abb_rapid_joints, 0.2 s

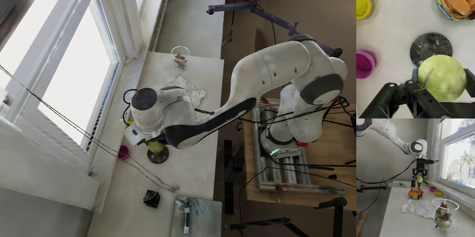R joints 9 7 8 -104 -1 112 -70, 577 164 120, 0 0 -100, -100 4 0, 63. Camera 464 476 974, 3 -45 -89, -100 -6 -1
MoveAbsJ [8.7,6.9,7.7,-103.6,-1.4,111.5,-70.2], vmax, fine, tool0;
g_MoveTo 63.0;

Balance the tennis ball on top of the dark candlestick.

MoveAbsJ [8.7,6.8,7.7,-103.6,-1.4,111.5,-70.0], vmax, fine, tool0;
g_MoveTo 23.1;
